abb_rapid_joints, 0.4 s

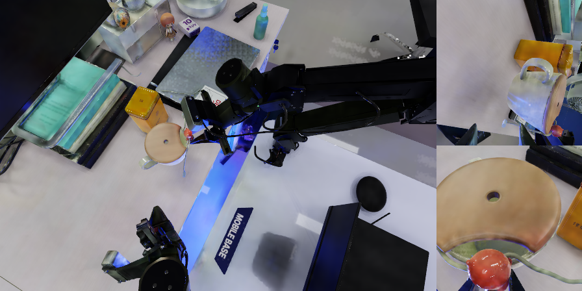R joints 20 40 24 -19 -23 -15, 219 -157 344, 57 61 -55, 72 -69 -2, 20. L joints -65 63 32 -3 -25 -104, 186 34 355, 65 -53 -54, 42 -35 84, 30. Camera 70 -10 823, 16 -31 -94, -89 -46 0
T_ROB_R: MoveAbsJ [19.8,40.4,24.2,-18.6,-23.2,-14.9], vmax, fine, tool0;
T_ROB_R: g_MoveTo 20.3;
T_ROB_L: MoveAbsJ [-64.8,63.2,32.1,-3.4,-25.0,-103.5], vmax, fine, tool0;
T_ROB_L: g_MoveTo 30.3;

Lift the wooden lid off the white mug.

T_ROB_R: MoveAbsJ [36.9,53.7,24.1,-0.6,-5.6,-3.3], vmax, fine, tool0;
T_ROB_R: g_MoveTo 0.0;
T_ROB_L: MoveAbsJ [-64.7,68.0,31.3,3.1,-25.0,-103.1], vmax, fine, tool0;
T_ROB_L: g_MoveTo 29.5;
